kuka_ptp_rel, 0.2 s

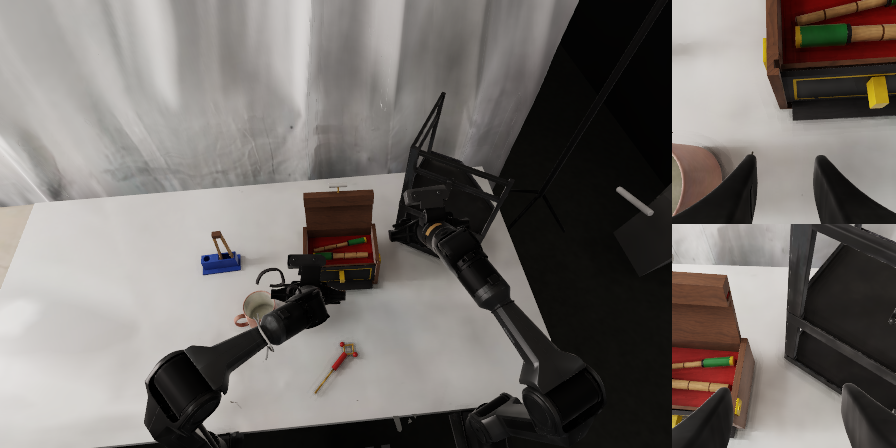R joints 26 77 -76 -19 48 25, 377 -192 312, 73 4 -68, 8 -100 3, 63. L joints -53 94 -65 38 48 -67, 315 64 154, 56 3 -83, -8 -99 -9, 35. Camera -121 25 1057, 56 -4 -82, -9 -100 -1

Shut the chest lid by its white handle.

R: PTP_REL {A1 2.13, A2 5.62, A3 -5.77, A4 -2.86, A5 0.75, A6 3.83}
R: GRIP(64.3)
L: PTP_REL {A1 2.30, A2 -3.64, A3 1.36, A4 -6.44, A5 1.35, A6 9.26}
L: GRIP(35.6)
